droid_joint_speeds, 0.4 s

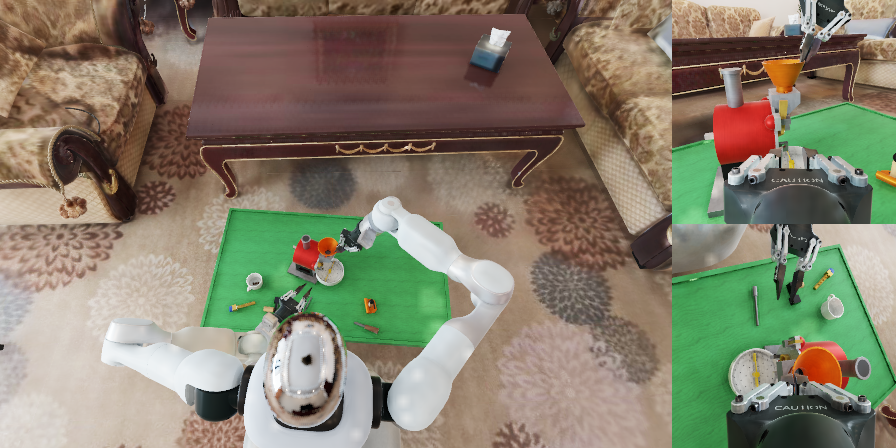R joints 31 52 -69 84 12 27 -58, 508 -16 448, -5 51 -86, 39 80 45, 4. L joints 21 -27 73 -122 -41 -18 -46, 395 76 364, 83 -48 -28, -51 -86 -4, 25. Camera -85 -34 1651, 51 2 -86, 8 -100 2

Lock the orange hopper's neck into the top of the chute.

[-0.03, 0.02, 0.00, -0.02, -0.03, 0.00, 0.03, 1.00, 0.00, 0.00, 0.00, 0.00, 0.00, 0.00, 0.00, 0.75]
